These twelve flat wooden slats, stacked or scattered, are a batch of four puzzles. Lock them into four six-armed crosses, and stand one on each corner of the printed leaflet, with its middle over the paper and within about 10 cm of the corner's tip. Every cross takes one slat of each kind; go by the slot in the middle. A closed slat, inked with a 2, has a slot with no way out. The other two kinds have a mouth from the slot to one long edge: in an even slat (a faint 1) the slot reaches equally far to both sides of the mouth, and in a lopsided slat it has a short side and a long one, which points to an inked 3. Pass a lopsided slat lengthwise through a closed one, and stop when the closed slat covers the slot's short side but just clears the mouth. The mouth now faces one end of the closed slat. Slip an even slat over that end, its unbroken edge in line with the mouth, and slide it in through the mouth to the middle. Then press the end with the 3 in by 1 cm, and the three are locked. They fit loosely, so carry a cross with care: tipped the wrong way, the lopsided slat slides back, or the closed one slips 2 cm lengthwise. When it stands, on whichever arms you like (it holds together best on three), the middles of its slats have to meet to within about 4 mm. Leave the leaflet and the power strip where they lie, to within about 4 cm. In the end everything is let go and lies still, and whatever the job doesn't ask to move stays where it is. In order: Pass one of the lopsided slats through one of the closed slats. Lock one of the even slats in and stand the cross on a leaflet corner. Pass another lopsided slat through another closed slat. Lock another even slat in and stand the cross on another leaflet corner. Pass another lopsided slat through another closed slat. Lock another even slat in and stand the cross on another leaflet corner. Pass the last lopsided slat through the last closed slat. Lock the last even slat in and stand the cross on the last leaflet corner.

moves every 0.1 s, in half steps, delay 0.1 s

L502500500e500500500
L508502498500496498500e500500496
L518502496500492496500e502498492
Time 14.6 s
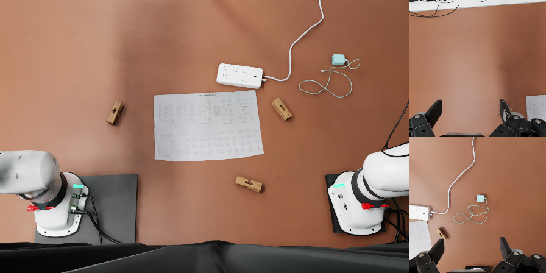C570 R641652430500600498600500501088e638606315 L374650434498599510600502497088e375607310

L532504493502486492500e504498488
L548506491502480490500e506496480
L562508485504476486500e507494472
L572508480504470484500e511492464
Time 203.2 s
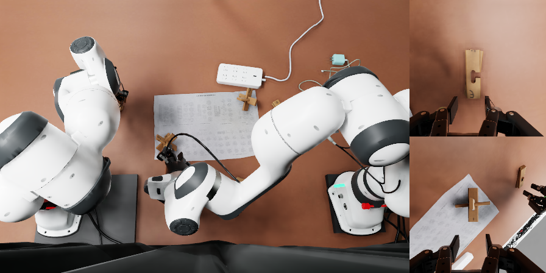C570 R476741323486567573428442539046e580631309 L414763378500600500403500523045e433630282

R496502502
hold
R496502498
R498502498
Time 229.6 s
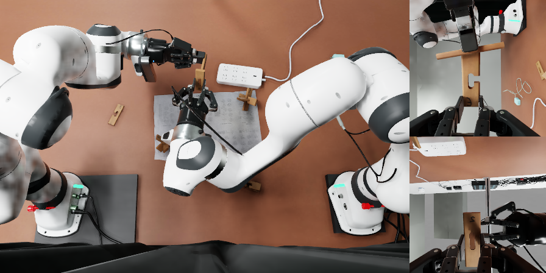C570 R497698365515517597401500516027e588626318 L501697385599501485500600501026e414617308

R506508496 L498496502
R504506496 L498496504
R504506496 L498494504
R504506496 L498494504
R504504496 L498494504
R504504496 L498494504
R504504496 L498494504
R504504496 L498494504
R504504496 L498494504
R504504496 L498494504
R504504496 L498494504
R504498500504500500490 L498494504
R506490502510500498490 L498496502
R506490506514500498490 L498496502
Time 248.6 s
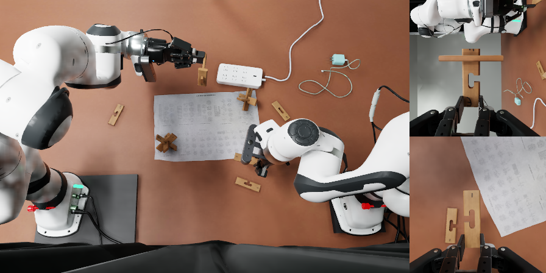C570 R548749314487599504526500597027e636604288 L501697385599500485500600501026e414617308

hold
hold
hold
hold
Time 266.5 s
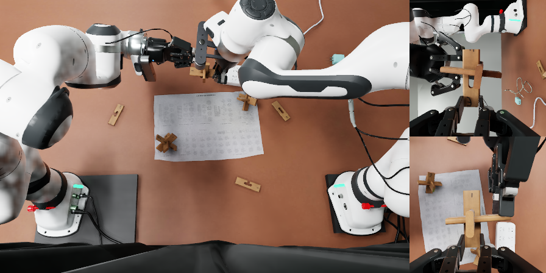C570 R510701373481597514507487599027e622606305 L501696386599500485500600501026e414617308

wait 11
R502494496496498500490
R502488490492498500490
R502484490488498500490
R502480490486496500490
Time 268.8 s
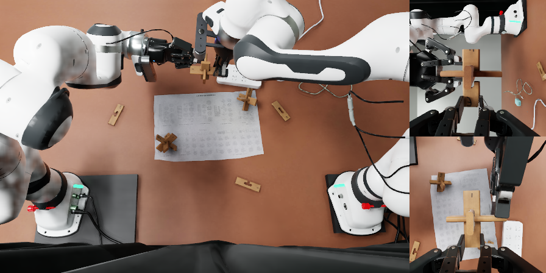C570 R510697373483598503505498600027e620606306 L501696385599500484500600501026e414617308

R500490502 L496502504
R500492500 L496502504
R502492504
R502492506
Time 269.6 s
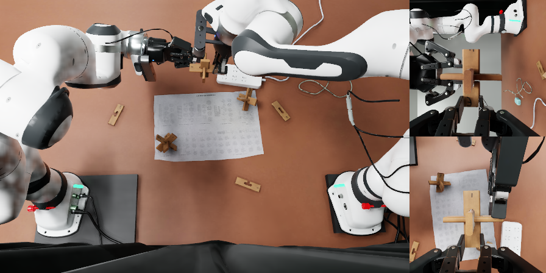C570 R509697375482598502504499600027e619607307 L501696386599500485500600501026e414617308

R504500510
R502500506
R504500502
R504498500 L504500496
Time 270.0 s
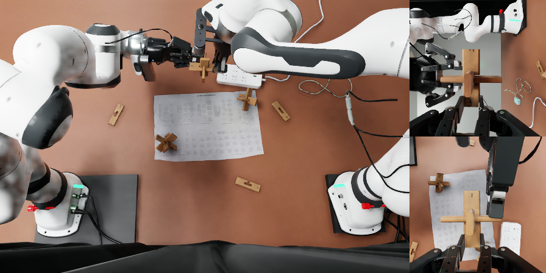C570 R509697376482598502504499600027e618607308 L501697386599501485500600501026e414617308

R506498500 L504498496
R506498500 L504498496
R506498500 L504498496
R506498500 L504498496
R506498500 L504498496
R506498500 L504498496
R504498500 L504498498
R504498500
hold
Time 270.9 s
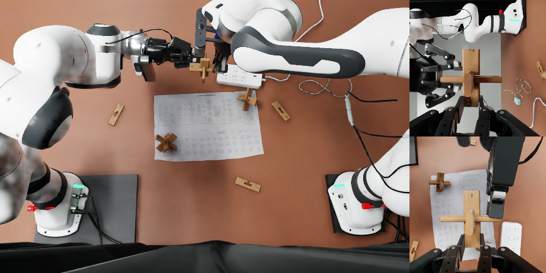C570 R509697376482598501503500600027e618607308 L501697386599501485500600501026e414617308

hold
hold
L502498498500502500519
L500500498500502500519
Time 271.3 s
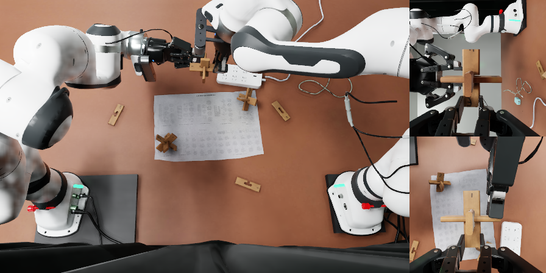C570 R510697376482598501503500600027e618607308 L501697386599500485500600501026e414617308

L500500498500502500519
L498498502500500500513
R498502492 L494498508500500500505
R498502490 L494498510
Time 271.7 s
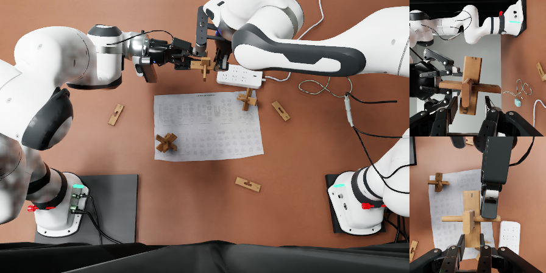C570 R510697378482598501504499600027e618607308 L502697384599500484500600501045e414617308

R498502490 L494498510
R498502492 L494498508
R500502494 L494498508
R502502496 L496498504
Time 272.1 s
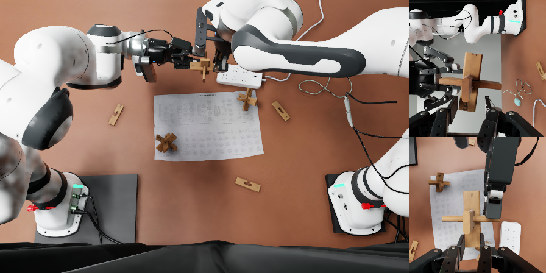C570 R510697377482598501503499600027e618607308 L501697385599500485500600501045e414617308

hold
R504502500
R504502500
R504502500
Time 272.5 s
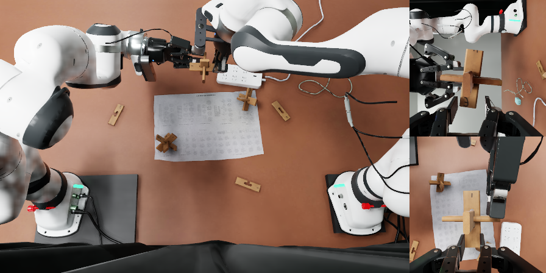C570 R509697376482598501503500600027e618607308 L501697386599500485500600501045e414617308

hold
hold
L484500502
L470500505
L448500507
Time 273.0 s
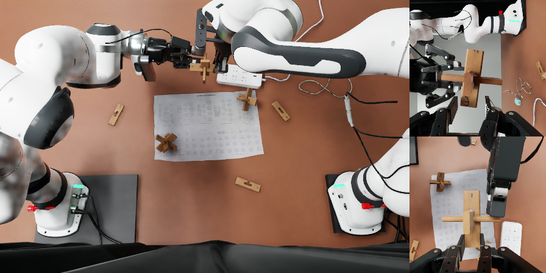C570 R510697376482598501503500600027e618607308 L500697386599501484500600501045e414617309

L434500510
L418504506
L408510502
L414510496
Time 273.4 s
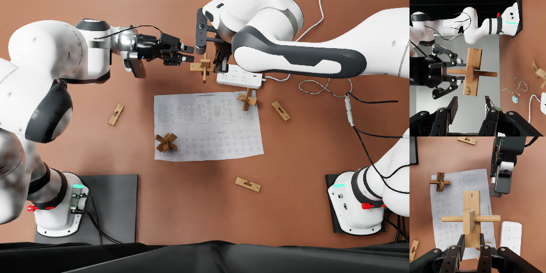C570 R510697376482598501503500600027e619607308 L491697388599502483498600501045e413617310

R508510494504500498490 L427532480502498504500
R518518488506500494490 L441552463504498510500
R526526479508498494490 L449566451506498516500
R518518484506500496490 L469548457506498512500
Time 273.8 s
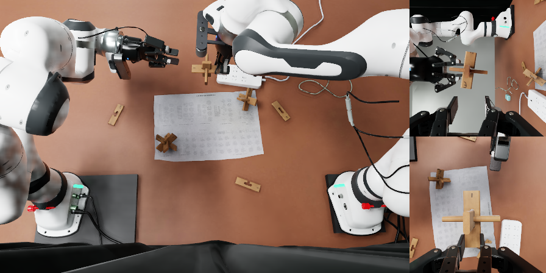C570 R512699375485599502502498600027e619607307 L479702387598506483494600501045e411616312

R529528475512498492490 L483556454508498520500
R539536467516496488490 L495566450511498526500
R543540461518494488490 L499568446513498528500
R547546453522492485490 L499570442513498532500
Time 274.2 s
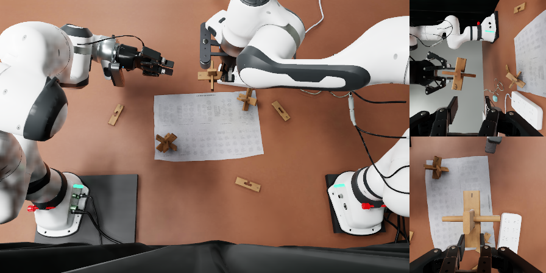C570 R517704372491599507499493600027e621606305 L475711382597518483483598505045e411615308

R553550451524490481490 L493574442513498534500
R549544455524492483490 L491566446511498530500
R551546453526490481490 L479570450511498532500e467478455
R553546453528490481490 L467576453511498538500e485488446
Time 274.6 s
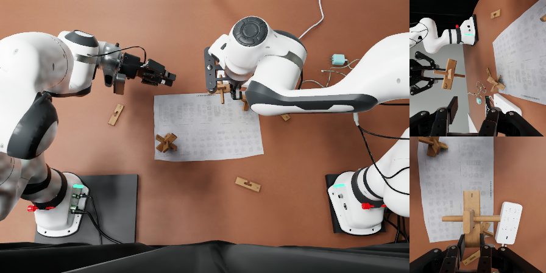C570 R525711365501598518492482598027e625605302 L475719376592535484466594511045e409613300

R541538461524492485490 L467566461509498532500
R543540459526490485490 L457568465509500536500
R545542459530490483490 L445574471509500542500
R537534465524492485490 L447566477507498538500
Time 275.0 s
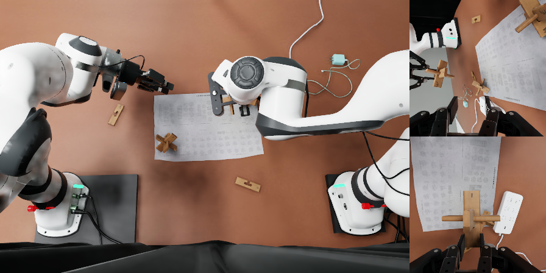C570 R532718359511594532484470594027e627604299 L471727372586549486453587517045e409612293

R541538461526490483490 L440564481507498542500
R547540461528490481490 L432564486509498548500
R541532467526492485490 L438556487507498542500
R543538463526492483490 L432552492509498544500
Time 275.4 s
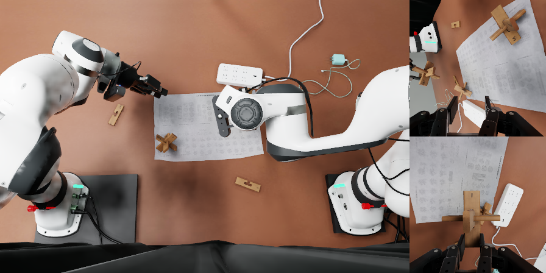C570 R539725354517588545475459588027e627604297 L464733371576564487439577521045e413615286

R547544463530492483490 L426552494509498546500
R543542467528494483490 L428548496509498542500
R541554463526494485490 L428544498509498542500
R539560463526494485490 L426540500509498542500
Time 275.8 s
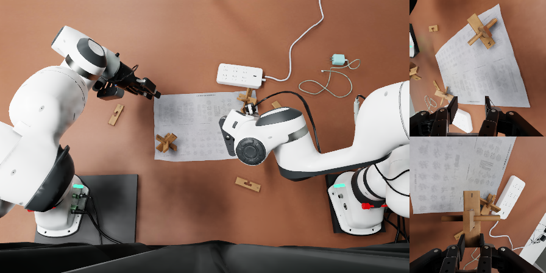C570 R546732348521579558466450580027e625605296 L457737371563577489427564526045e419619280

R539568465526492485490 L422538500509498542500
R531578469522494487490 L416538504511498544500
R523588473518496490490 L412538506511498546500
R514580482514500492490 L420536506511498542500
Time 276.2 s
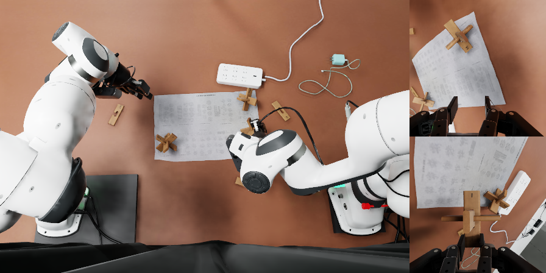C570 R553742343523570568459444572027e619606297 L447741373548587491417548529045e423623275

R504574490508502494490 L412538508511500546500
R494570496506502498490 L404544508511500548500
R486552500 L416542508509500542500
R482542500 L412546510509500540500
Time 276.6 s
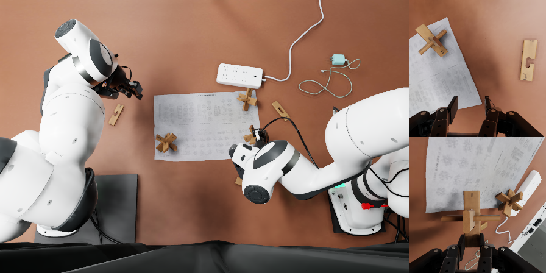C570 R557752341524567570457443570027e609609299 L437744375530595494410530533045e428628272

R480534500 L404552514509500542500
R480528502 L400554514509500542500
R482524502 L408564512509500536500e530528515
R484522502 L422566510507498528500e527524523
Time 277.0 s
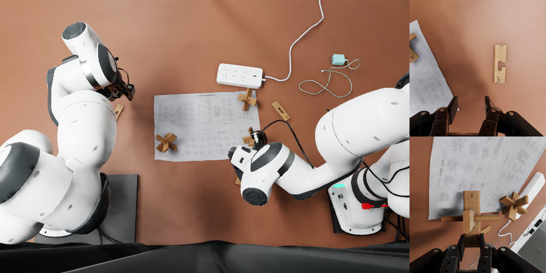C570 R556756341524566571457442569027e604611301 L426749377513599497407513535045e433633271

R484520504 L434566506505498522500
R484518504 L444558505504500518500
R486514504 L460542505504500512500
R486514504 L474538505506502508500
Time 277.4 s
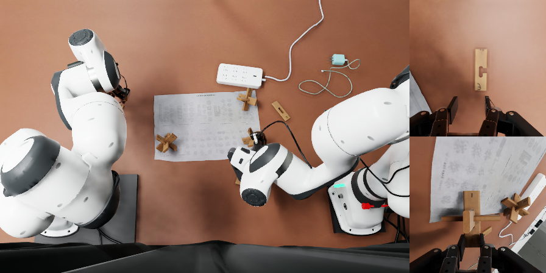C570 R556758341524566571457442569027e603612302 L418757378502600498406503534045e437636274

R486512504 L484534504506502504500
R486512504 L490534504506502502500
R486512504 L492534504506502500500
R486514504 L492532504506502500500
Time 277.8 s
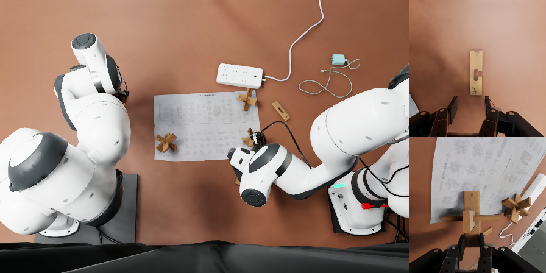C570 R556759341524566571457442569027e602612302 L416761377500600498406501534045e438638276

R486514504 L492530506506502500500
R486514504 L492528506506504500500
R486514504 L494522506506504500500
R486514504 L494516506506502502500
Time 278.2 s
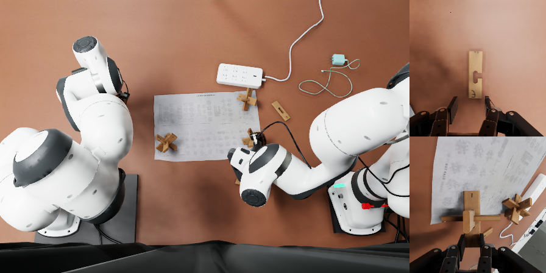C570 R556759341524566571457442569027e602613302 L416764377500600498406501534045e439638277

R486512504 L494512506506502502500
R486512504 L494510508506502502500
R486510506 L494510506
R486510506 L494512506
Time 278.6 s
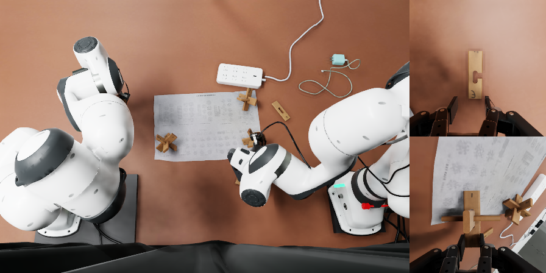C570 R556759341524566571457442569027e601613302 L416764377500600498406500534045e439639278

R488510504 L494510504
R490508500 L496506500
R494506498 L496502498
L496500498
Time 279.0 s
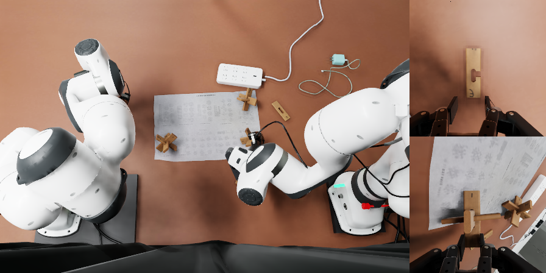C570 R555761341525566571458441569027e599614303 L416766378499600500406499535045e440639278

L496500496
L498500496
hold
hold
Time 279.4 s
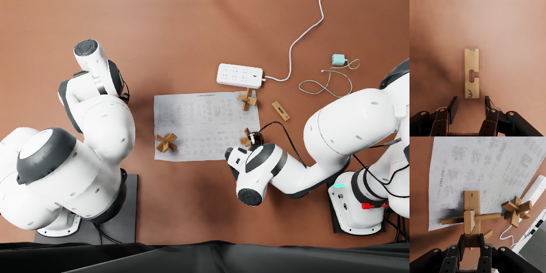C570 R554761341524566571458441569027e599614303 L415766378499600500406499535045e440639278

hold
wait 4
R502500498498500498519
R502500498498500498519
R502500498498500498519
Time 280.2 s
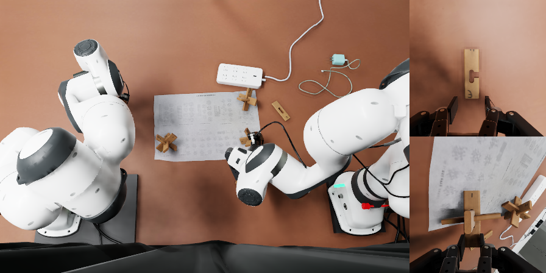C570 R554761341524566571458441569031e599614303 L415766378499600500406499535045e440639278

R502498500500500498511
R500496502
R500494502
R500494502
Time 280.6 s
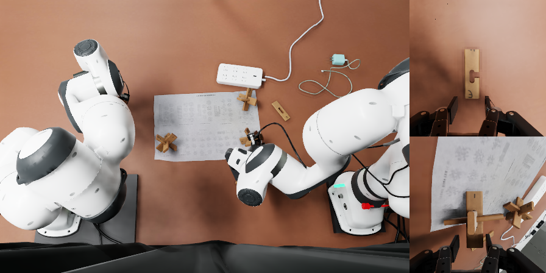C570 R554761341524566571458442569046e599614303 L415766378499600500406499535045e440639278

R500494502
R502494502
R502494502
R502494502
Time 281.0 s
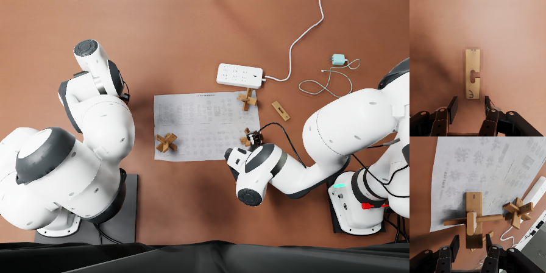C570 R554761341524566571457442569046e599614303 L416766378499600500406499535045e439639278

R504494502
R504496502
R504496502
R502496500
hold
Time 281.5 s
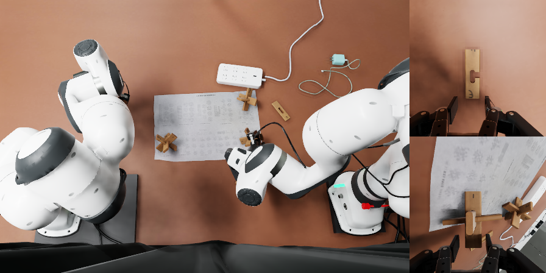C570 R554761341525566571457442569046e599614303 L415766378499600500406499535045e439639278

hold
hold
R498490490
R496484482
R489466462
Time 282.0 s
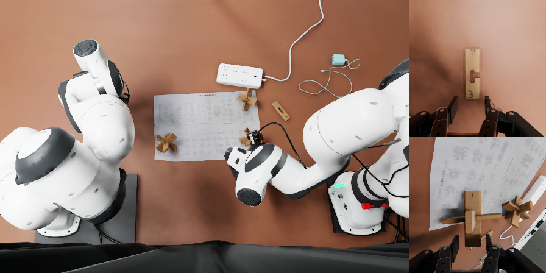C570 R554760341525566571457442569046e599614302 L415766378499600500406499535045e439639278

R483452448
R479440440
R479436442
R481442450
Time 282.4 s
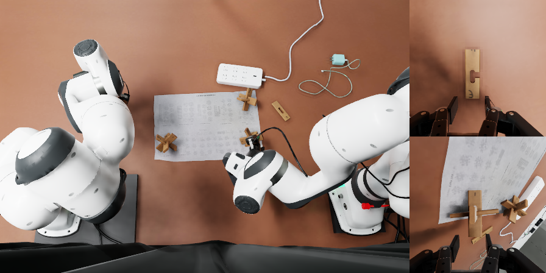C570 R552754334526566570458442570046e603612299 L415766378499600500406499535045e439639278

R485452462
R489462472
R492470480
R494476484
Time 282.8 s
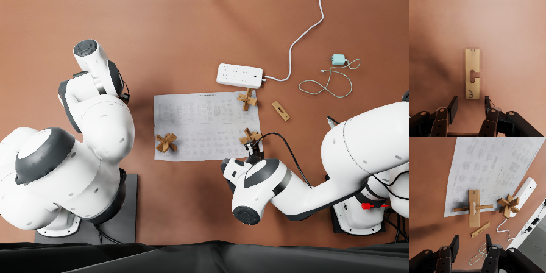C570 R550747328525566571457442569046e608609296 L415766378499600500406499535045e439639278

R494480488
R494480488
R494482488
R494482488
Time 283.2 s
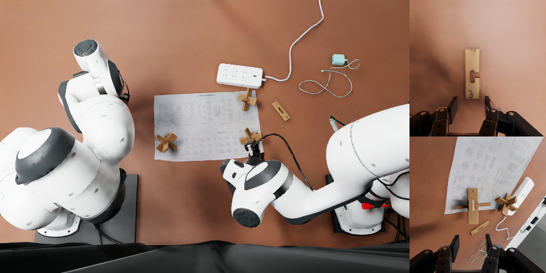C570 R549744326525566571457442570046e610609295 L415766378499600500406499535045e439639278

R494482488
R494488490
R496492494
R496496496
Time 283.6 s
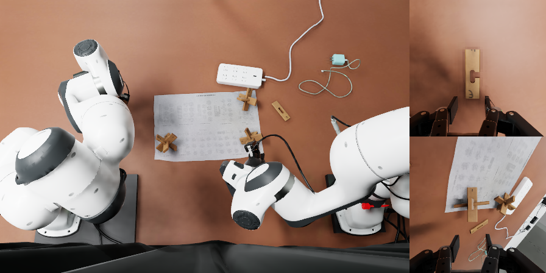C570 R549742325525566571457442570046e611608294 L415766378499600500406499535045e439639278

R498498498
R498500498
R498500498
R498500498
R498500498
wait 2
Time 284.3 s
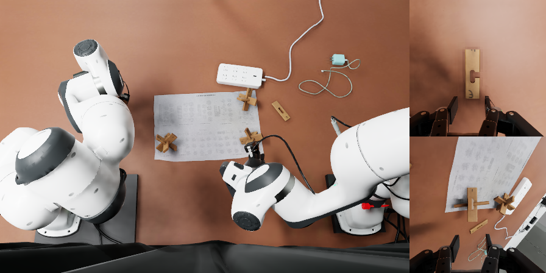C570 R549741324525566571457442569046e611608294 L415766378499600500406499535045e439639278

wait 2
R508504516498506508500
R517508530494510512500
R529512547491516522500
R539516559487522530500
R546516565485526536500
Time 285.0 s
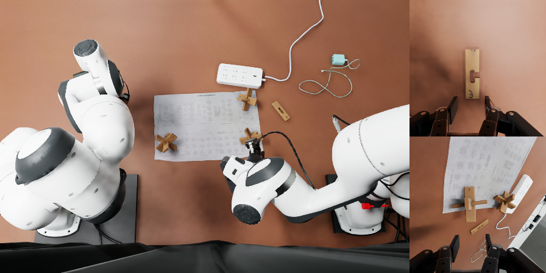C570 R550742328525568568463441572046e613607294 L415766378499600500406499535045e439639278

R548514565485530540500
R545512559483530540500
R545512555483532540500
R543512551483532538500
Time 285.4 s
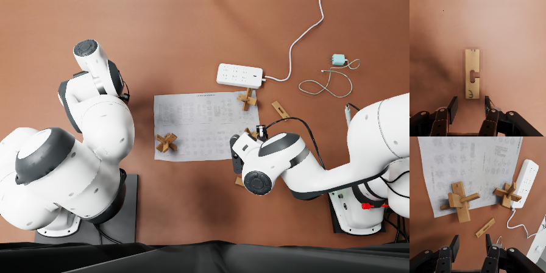C570 R555744338523578559485443581046e622605296 L415766378499600500406499535045e439639278

R543512547483534538500
R541514543483536536500
R539514539481538536500
R537514537481538534500
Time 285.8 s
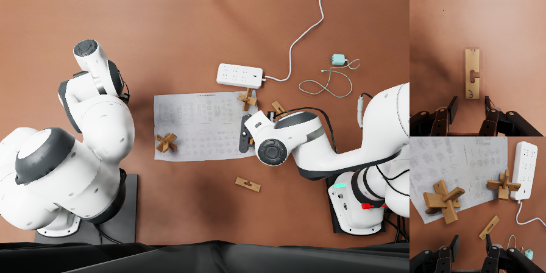C570 R560745346519585548509449586046e629604296 L415766378499600500406499535045e439639278

R537514537479540533500
R537514537479540531500
R537514539479540531500
R535516539479538529500
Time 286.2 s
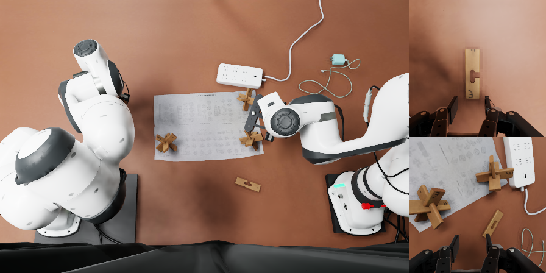C570 R565747353515592536535461585046e633604298 L415766378499600500406499535045e439639278

R535516541479538527500
R535518543479538525500
R535518543479538523500
R537524547478538521500
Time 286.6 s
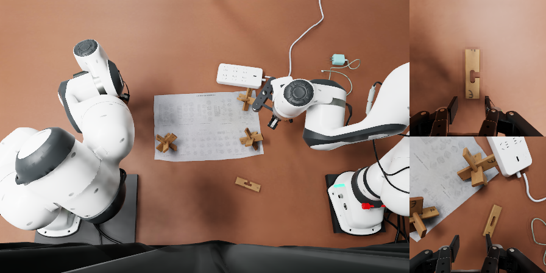C570 R570748360509597523557476579046e635604300 L415766378499600500406499535045e439639278

R537528551478538519500
R539538557478538517500
R540544567478538515500
R534554565482530510500
